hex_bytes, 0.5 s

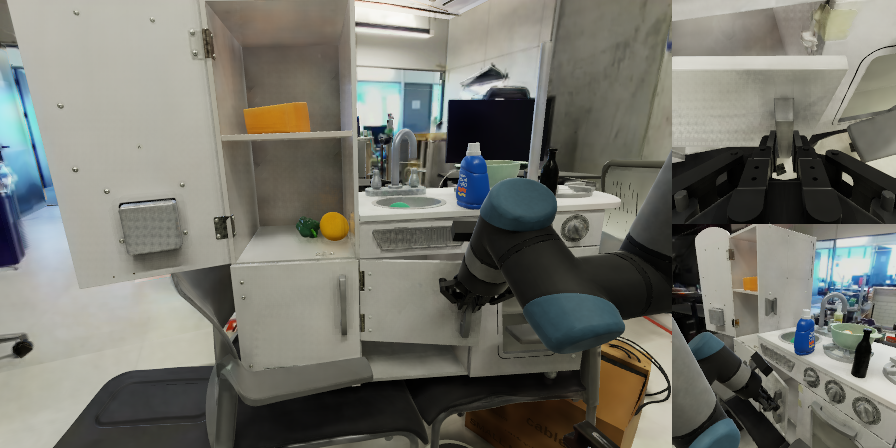R 240 309 560, 8 79 61, 99 0 -14, 13. Camera 406, -1 25 97, 100 4 0

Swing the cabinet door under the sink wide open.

58E71F61B584805B10FFB
